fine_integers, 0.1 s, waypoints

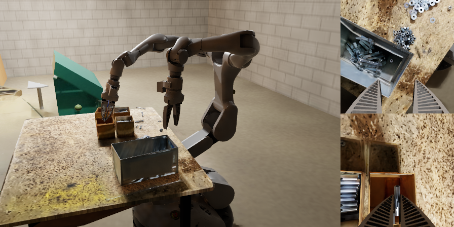R 714 -155 117, 32 12 -94, 94 -11 31, 10. L 464 332 226, 8 0 -100, -87 -50 -7, 69. Camera 963 1682 808, -32 -88 -34, -94 35 0
71365,-15514,11743,21920,20011,4888,999,46384,33229,22556,-26810,15583,-1136,6861

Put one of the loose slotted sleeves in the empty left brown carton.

72793,-14687,6278,21544,19717,4612,0,46356,33154,22569,-26829,15607,-1098,6964
